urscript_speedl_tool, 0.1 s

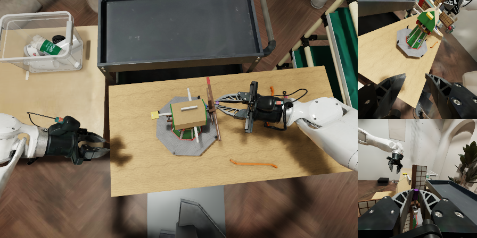R 123 579 188, -97 18 18, 16 -10 98, 9. L -233 637 72, 71 71 1, 51 -50 -70, 42. Camera 861, 0 97 24, 100 0 0

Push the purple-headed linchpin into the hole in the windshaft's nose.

speedl(in_tool([0.000, 0.000, 0.000, 0.00, 0.00, 0.00]), a=5) # right
rq_move(255) # right
speedl(in_tool([0.000, 0.000, 0.000, 0.00, 0.00, 0.00]), a=5) # left
rq_move(109) # left
